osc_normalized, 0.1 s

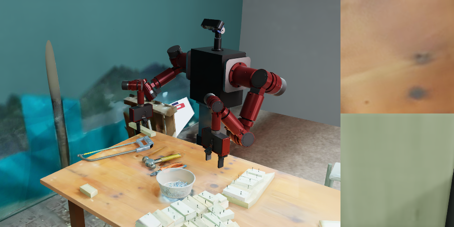R 393 -237 37, 0 0 -100, 99 11 0, 38. L 378 433 94, -1 0 -100, -2 -100 0, 77. Camera 1338 1475 844, -53 -78 -34, -83 56 0

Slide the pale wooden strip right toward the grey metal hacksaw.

[-0.053, 0.068, -0.002, 0.000, 0.000, 0.000, 1.00, 0.000, 0.000, 0.000, 0.000, 0.000, 0.000, -0.99]
